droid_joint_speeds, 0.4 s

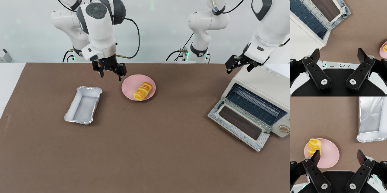R joints 8 -7 18 -120 5 114 42, 453 -159 207, -2 4 -100, -28 -96 -3, 88. L joints -5 0 -2 -93 0 84 -9, 517 387 317, -19 1 -98, 10 -99 -3, 87. Camera 1049 -48 872, -59 5 -81, 4 100 4

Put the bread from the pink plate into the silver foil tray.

[0.07, 0.10, 0.14, -0.06, -0.03, 0.21, 0.36, 0.00, 0.00, 0.00, 0.00, 0.00, 0.00, 0.00, 0.00, 0.01]
